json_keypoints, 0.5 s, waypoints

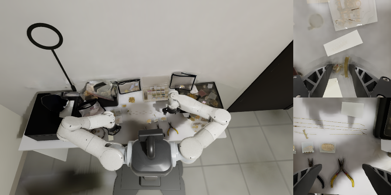R 358 -188 117, 0 0 -100, 9 -100 0, 79. L 283 294 12, 0 -2 -100, -12 -99 2, 32. Camera -174 21 1326, 51 -2 -86, -6 -100 -2
{"right": {"points": [357.7, -188.8, 236.6, 353.4, -138.8, 116.8, 361.9, -237.9, 116.4]}, "left": {"points": [283.7, 296.1, 132.3, 280.2, 268.0, 12.8, 286.6, 319.9, 11.8]}}

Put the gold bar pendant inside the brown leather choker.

{"right": {"points": [357.7, -188.8, 236.7, 353.4, -138.3, 116.9, 362.0, -238.3, 116.5]}, "left": {"points": [279.1, 356.5, 168.4, 278.8, 333.6, 48.9, 278.9, 374.3, 48.0]}}
